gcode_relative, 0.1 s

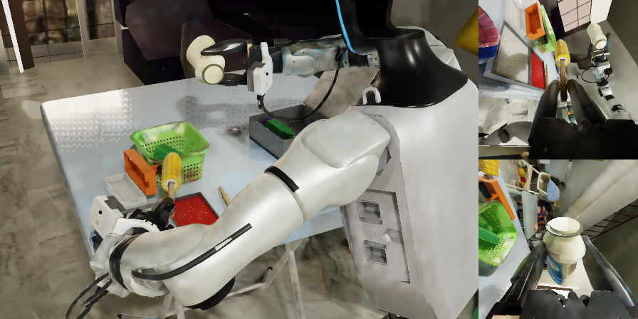R 407 -84 239, 70 72 -5, -5 11 99, 51. L 284 141 99, 45 -89 -10, -28 -24 93, 9. Camera -261 594 571, 58 -66 -48, -75 -66 0

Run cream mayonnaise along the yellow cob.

T1 G91 G1 X-0.2 Y-0.4 Z-0.7 A5.7 B6.5 C-0.1 S11.4
T2 G91 G1 X-1.9 Y6.7 Z-9.2 A-1.3 B1.9 C1.6 S0.0
